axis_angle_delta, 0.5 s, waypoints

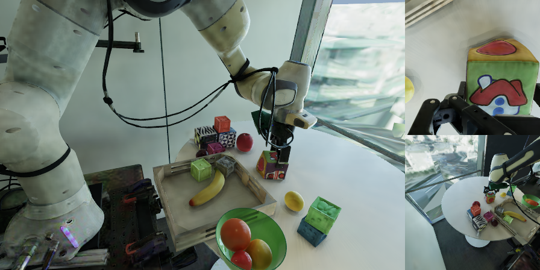R 665 6 59, 2 0 -100, 43 90 1, 87. Camera 183 -449 488, 33 81 -48, 93 -36 3

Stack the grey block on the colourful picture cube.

position: -6.4 1.6 4.6; rotation: -0.01 0.05 1.00 18.0; gripper: 8.8
